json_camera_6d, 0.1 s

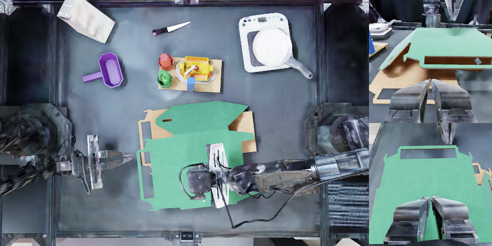R 19 133 712, -67 8 74, -8 -100 4, 0. L -164 100 778, 98 -9 19, 11 99 -5, 0. Camera 852, -1 -4 -100
{"right": {"position": [0.019, 0.133, 0.712], "rotation": [-0.738, 0.028, -0.675, -0.076, -0.996, 0.042], "gripper": 0.000}, "left": {"position": [-0.164, 0.100, 0.778], "rotation": [0.186, -0.074, -0.980, 0.106, 0.993, -0.055], "gripper": 0.000}}

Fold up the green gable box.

{"right": {"position": [0.019, 0.134, 0.725], "rotation": [-0.741, 0.030, -0.670, -0.086, -0.995, 0.050], "gripper": 0.000}, "left": {"position": [-0.163, 0.100, 0.778], "rotation": [0.185, -0.073, -0.980, 0.106, 0.993, -0.054], "gripper": 0.000}}
